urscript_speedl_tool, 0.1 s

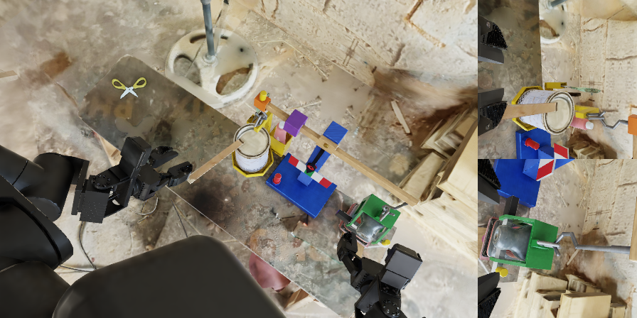R 326 793 92, 32 66 68, 91 -1 -42, 82. L -151 749 286, 50 64 58, 76 0 -65, 32. Camera 995, 0 93 36, 100 0 0

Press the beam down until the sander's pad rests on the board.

speedl(in_tool([0.199, -0.017, -0.095, 0.03, 0.42, -0.02]), a=5) # right
rq_move(0) # right
speedl(in_tool([0.000, 0.000, 0.000, 0.00, 0.00, 0.00]), a=5) # left
rq_move(156) # left
